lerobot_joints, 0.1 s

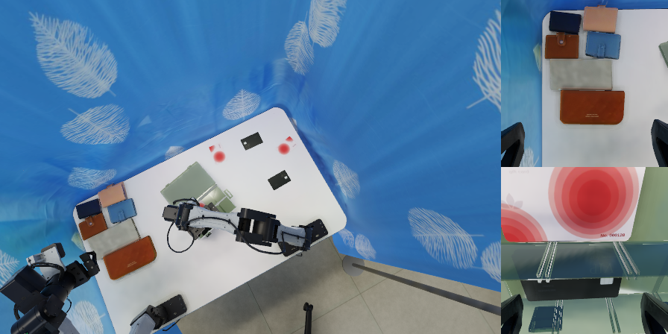R joints 53 125 96 -68 -3 37, 226 -1 39, -11 -7 -99, 27 -96 4, 91. L joints 13 76 99 -85 6 11, 268 356 321, 48 0 -88, 1 -100 0, 98. Camera 106 -144 1192, 20 -9 -97, -46 -89 -1
{"right_j1.pos": 52.7, "right_j2.pos": 124.9, "right_j3.pos": 95.8, "right_j4.pos": -68.4, "right_j5.pos": -2.6, "right_j6.pos": 36.9, "right_grip.pos": 93, "left_j1.pos": 13.2, "left_j2.pos": 76.3, "left_j3.pos": 99.0, "left_j4.pos": -85.0, "left_j5.pos": 6.1, "left_j6.pos": 11.3, "left_grip.pos": 100}

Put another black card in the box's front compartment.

{"right_j1.pos": 50.0, "right_j2.pos": 114.4, "right_j3.pos": 94.2, "right_j4.pos": -72.0, "right_j5.pos": -0.9, "right_j6.pos": 35.5, "right_grip.pos": 100, "left_j1.pos": 13.2, "left_j2.pos": 76.3, "left_j3.pos": 99.0, "left_j4.pos": -85.0, "left_j5.pos": 6.1, "left_j6.pos": 11.3, "left_grip.pos": 100}
